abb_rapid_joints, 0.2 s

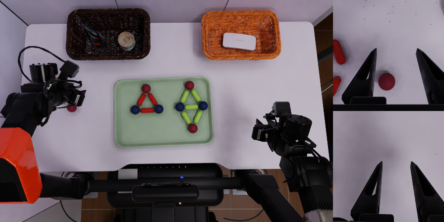R joints -1 67 -44 33 3 -2, 218 -333 122, 57 -1 -82, -2 -100 0, 35. L joints 1 100 -69 32 -9 26, 350 307 92, 42 -15 -90, -47 -88 -7, 49. Camera 145 -2 874, 15 -1 -99, -2 -100 0
T_ROB_R: MoveAbsJ [-0.9,67.3,-43.8,32.7,3.2,-1.7], vmax, fine, tool0;
T_ROB_R: g_MoveTo 35.0;
T_ROB_L: MoveAbsJ [1.2,99.8,-68.9,32.4,-9.4,25.8], vmax, fine, tool0;
T_ROB_L: g_MoveTo 49.5;

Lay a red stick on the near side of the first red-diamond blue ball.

T_ROB_R: g_MoveTo 36.5;
T_ROB_L: MoveAbsJ [11.9,104.8,-72.8,31.3,-10.4,25.6], vmax, fine, tool0;
T_ROB_L: g_MoveTo 49.9;
